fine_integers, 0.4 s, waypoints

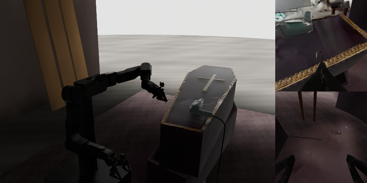R 603 -258 -270, 85 -7 -52, 0 -99 13, 99. L 615 267 76, 88 -12 -46, -16 -99 -5, 0. Base. Camera 1370 -1289 774, -51 79 -34, 84 55 0
60281,-25791,-26983,26456,907,14716,9901,61544,26685,7643,26386,-2489,16140,38,0,0,0

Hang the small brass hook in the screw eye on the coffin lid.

60287,-25791,-26974,26452,907,14724,9900,57934,27691,3339,21780,-1505,21628,0,-4,6,2
